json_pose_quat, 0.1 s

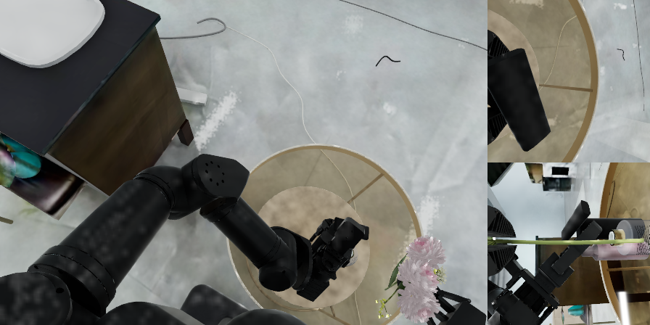R 328 -229 260, 30 92 -23, -95 31 0, 8. L 401 -89 111, 70 -14 -70, -20 -98 0, 48. Camera 142 65 989, 33 18 -93, 48 -87 0
{"right": {"position": [0.328, -0.229, 0.260], "rotation": [0.502, -0.458, 0.636, 0.365], "gripper": 0.008}, "left": {"position": [0.401, -0.089, 0.111], "rotation": [0.039, 0.919, -0.092, 0.383], "gripper": 0.048}}

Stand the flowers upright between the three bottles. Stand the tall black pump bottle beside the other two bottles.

{"right": {"gripper": 0.000}, "left": {"position": [0.395, -0.091, 0.107], "rotation": [0.038, 0.919, -0.090, 0.382], "gripper": 0.010}}
